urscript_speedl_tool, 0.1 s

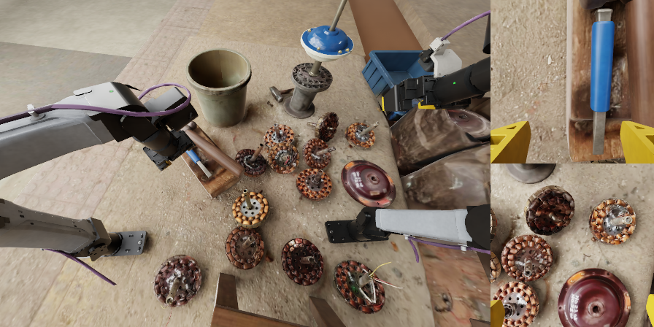R 423 302 332, -2 89 46, 100 -1 6, 93. L -192 439 253, -4 96 26, 75 -14 64, 60. Camera 617, 2 89 46, 100 -3 0

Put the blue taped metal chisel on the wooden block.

speedl(in_tool([0.000, 0.000, 0.000, 0.00, 0.00, 0.00]), a=5) # right
rq_move(0) # right
speedl(in_tool([0.001, 0.006, 0.005, 0.00, 0.00, 0.00]), a=5) # left
rq_move(91) # left
